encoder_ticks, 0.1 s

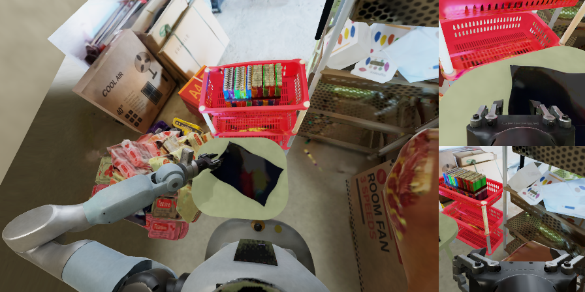R joints -141 33 137 91 47 -33 -80, 297 -574 864, 71 38 -59, 49 -87 3, 104. L joints 151 14 -92 -124 -97 18 -19, 429 166 529, 51 -42 -75, -46 -87 18, 43. Camera 163 -2 1330, 36 20 -91, 7 -98 -19
448,2424,3611,3081,2587,1675,1136,104,3768,2207,997,634,950,2250,1831,43

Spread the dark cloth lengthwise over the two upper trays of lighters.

448,2424,3611,3081,2587,1675,1136,104,3773,2216,1000,641,951,2245,1830,42
